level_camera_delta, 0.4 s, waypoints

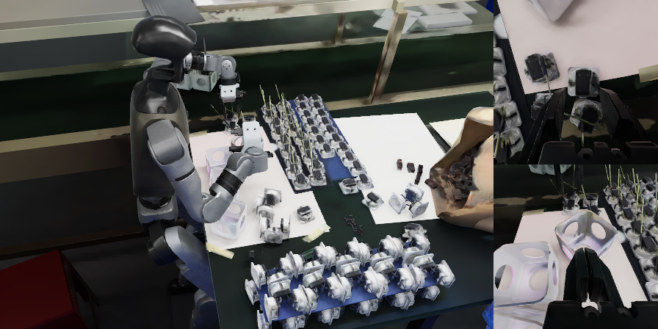R 7 834 961, -12 46 88, 99 1 13, 0. L -46 878 1167, 9 92 -39, -100 9 -2, 37. Camera 933, 0 69 73, 100 -1 0

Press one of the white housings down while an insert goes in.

R502511502499501499500 L499519495507498508498
